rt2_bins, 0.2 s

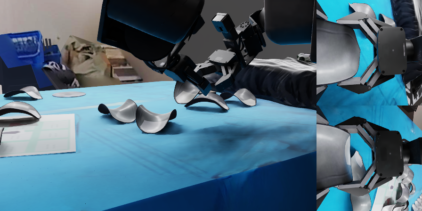R 250 41 109, 5 79 -61, 99 2 10, 96. L 251 61 106, 13 -76 -64, -99 -3 -16, 98. Camera -491 670 245, 82 -54 -19, -55 -84 0

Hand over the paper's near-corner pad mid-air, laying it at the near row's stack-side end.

0 128 128 128 128 128 128 41 128 128 128 128 128 128 33
